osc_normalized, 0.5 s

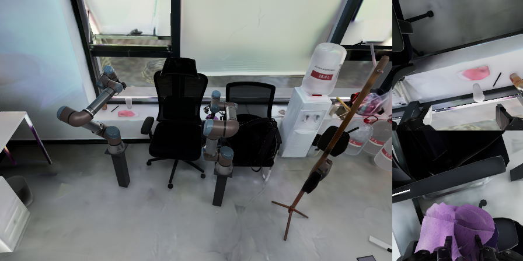R 379 -323 409, 14 2 -99, -99 9 -13, 33. L 377 566 588, 48 2 -88, -1 100 2, 87. Camera -1464 -446 1932, 73 11 -68, 19 -98 5

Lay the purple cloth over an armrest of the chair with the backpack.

[0.033, -0.419, -0.049, -0.023, 0.123, 0.236, 1.00, 0.000, 0.000, 0.000, 0.000, 0.000, 0.000, -0.99]
